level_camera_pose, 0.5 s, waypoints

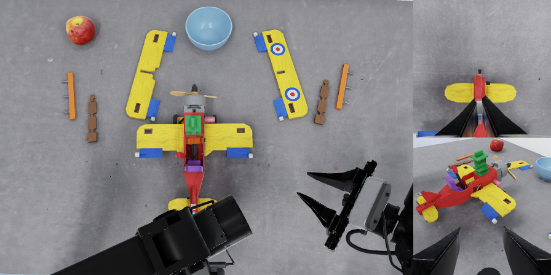R 190 601 113, -78 37 51, 55 0 84, 42. L -25 647 44, 1 98 19, -100 1 -1, 6. Camera 766, 0 95 32, 100 0 0
R547650278422537551555500584042 L494662261501598519400501499006

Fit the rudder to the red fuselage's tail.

L494662263500598519400500500000
